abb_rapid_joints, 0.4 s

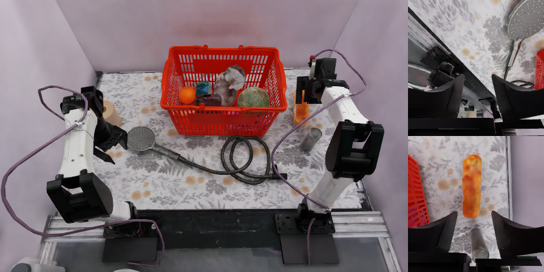R joints -7 102 81 -30 6 -4, 447 -383 149, 62 -19 -76, -14 -98 13, 72. L joints 11 81 80 -88 -5 -48, 205 336 194, 1 9 -100, 86 -51 -4, 60. Camera -185 28 947, 51 1 -86, -1 -100 -3
T_ROB_R: MoveAbsJ [-7.0,101.7,81.3,-29.9,6.0,-4.0], vmax, fine, tool0;
T_ROB_R: g_MoveTo 72.5;
T_ROB_L: MoveAbsJ [11.2,81.1,79.9,-87.6,-5.3,-48.4], vmax, fine, tool0;
T_ROB_L: g_MoveTo 59.6;

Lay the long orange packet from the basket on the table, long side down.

T_ROB_R: MoveAbsJ [-7.4,90.9,84.8,-45.6,5.2,-4.4], vmax, fine, tool0;
T_ROB_R: g_MoveTo 72.4;
T_ROB_L: g_MoveTo 60.3;
